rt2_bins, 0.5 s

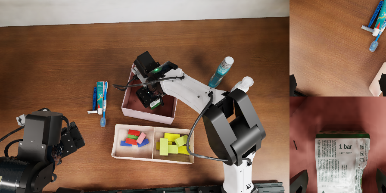R 371 -10 39, 13 9 -99, 56 -83 0, 74. L 179 264 212, 42 21 -88, 43 -90 0, 95. Camera 65 22 794, 37 -1 -93, -4 -100 -1

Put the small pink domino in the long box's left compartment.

0 109 99 199 131 116 93 56 128 128 128 128 128 128 0
